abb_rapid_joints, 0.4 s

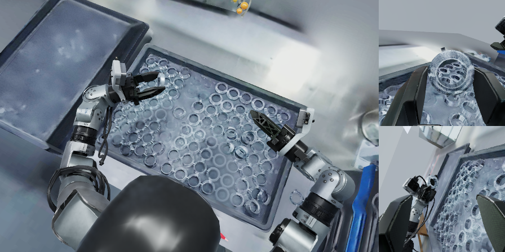R joints -62 -28 -9 33 58 74 48, 358 -33 191, 30 95 -5, 41 -17 -90, 61. L joints -24 44 18 21 -47 11 -68, 335 221 160, 69 -72 10, -72 -66 20, 43. Camera 102 -3 710, 28 16 -94, 50 -87 0
T_ROB_R: MoveAbsJ [-62.4,-27.6,-8.8,32.7,58.3,74.3,47.5], vmax, fine, tool0;
T_ROB_R: g_MoveTo 61.0;
T_ROB_L: MoveAbsJ [-23.7,44.2,17.6,21.4,-46.7,11.5,-67.6], vmax, fine, tool0;
T_ROB_L: g_MoveTo 43.5;

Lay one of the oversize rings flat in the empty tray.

T_ROB_R: MoveAbsJ [-54.4,-35.0,-7.5,23.9,56.6,71.7,49.4], vmax, fine, tool0;
T_ROB_R: g_MoveTo 61.6;
T_ROB_L: MoveAbsJ [-18.7,52.9,22.7,24.0,-48.7,19.8,-65.6], vmax, fine, tool0;
T_ROB_L: g_MoveTo 24.8;
